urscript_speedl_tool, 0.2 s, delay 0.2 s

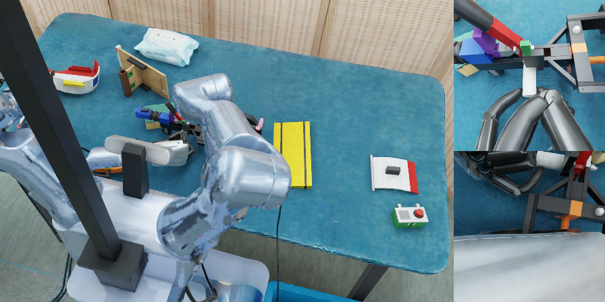R -29 1011 761, -50 86 8, 11 -2 99, 4, tips -3 101 103, -23 107 135, -25 80 84, -39 82 69, -57 80 62. L -121 1020 790, 11 70 70, 95 12 -27, 13, tips 23 95 109, 54 108 136, 46 80 85, 53 84 62, 67 80 48. Camera 1058, 1 80 59, 100 -1 0

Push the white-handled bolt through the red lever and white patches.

speedl(in_tool([0.000, 0.000, 0.000, 0.00, 0.00, 0.00]), a=5) # right
rq_move(255) # right
set_thumb([0.000, 0.000, 0.000]) # right
set_index([0.000, 0.000, 0.000]) # right
set_middle([0.000, 0.000, 0.000]) # right
set_ring([0.000, 0.000, 0.000]) # right
set_little([0.000, 0.000, 0.000]) # right
speedl(in_tool([0.005, -0.002, 0.003, 0.00, 0.00, 0.00]), a=5) # left
rq_move(154) # left
set_thumb([0.018, -0.013, 0.034]) # left
set_index([0.008, 0.047, 0.020]) # left
set_middle([0.000, 0.000, 0.000]) # left
set_ring([0.000, 0.000, 0.000]) # left
set_little([0.000, 0.000, 0.000]) # left
